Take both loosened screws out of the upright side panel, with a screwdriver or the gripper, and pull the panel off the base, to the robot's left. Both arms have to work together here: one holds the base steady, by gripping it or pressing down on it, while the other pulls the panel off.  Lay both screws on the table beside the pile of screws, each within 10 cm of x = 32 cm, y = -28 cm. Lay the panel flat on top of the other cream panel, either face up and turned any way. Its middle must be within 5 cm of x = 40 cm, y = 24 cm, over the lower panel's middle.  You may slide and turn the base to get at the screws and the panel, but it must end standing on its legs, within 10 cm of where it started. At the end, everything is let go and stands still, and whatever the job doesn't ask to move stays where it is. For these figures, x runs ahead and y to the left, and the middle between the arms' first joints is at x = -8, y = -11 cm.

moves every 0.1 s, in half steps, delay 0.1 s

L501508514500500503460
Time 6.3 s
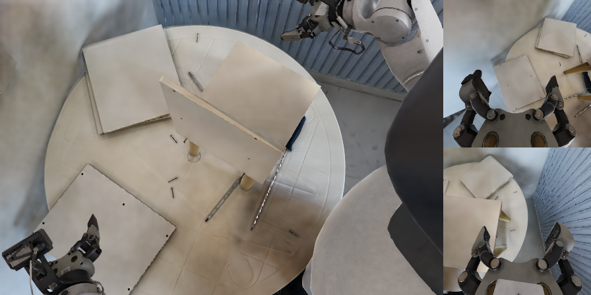C575 R537710388429561535542496591121e623698306 L421699259456556570583497555121e518696196

L498518528501500504460
L502538560501502509460
L502552582499504513460
L516564604500510527460
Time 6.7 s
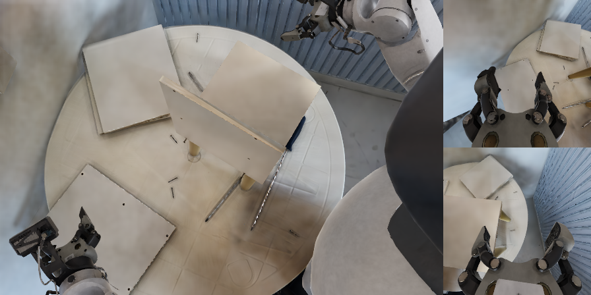C575 R537710388429561535542496591121e623698306 L420703266452553570583503555070e521697198

L520566614502512543460
L543572604501518553475
L557566592500524562489
L565560569498530563500
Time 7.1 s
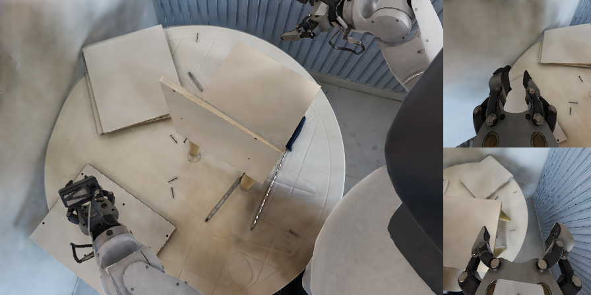C575 R537710388429561535542496591121e623698306 L423713288442530576581533549023e525697198

L567550555498534563500
L566542541497536564500
L567538535496538562500
L565530529497540561500
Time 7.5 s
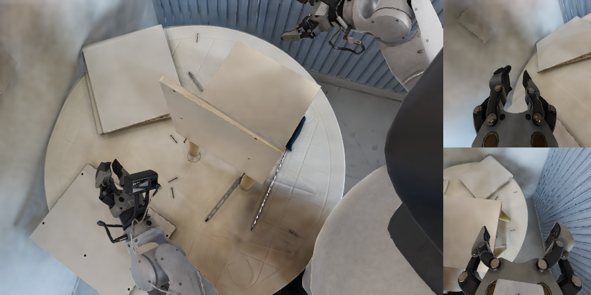C575 R537710388429561535542496591121e623698306 L436720298454503589565570531023e520696191

L565526525497542561500
L564524520497544561500
L562522517496544560500
L559522514498544558500
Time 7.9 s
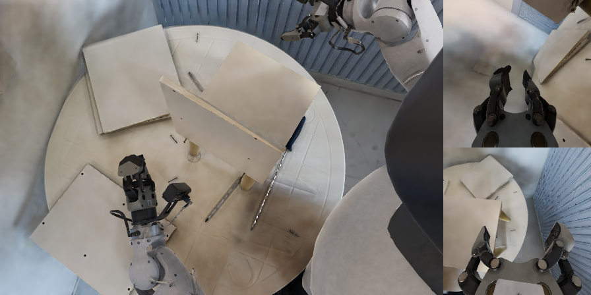C575 R537710388429561535542496591121e623698306 L450723303485489598533593516023e508694193

L560520511499546557500
L559520510498548556500
L556518509498550556500
L546516509499544550500
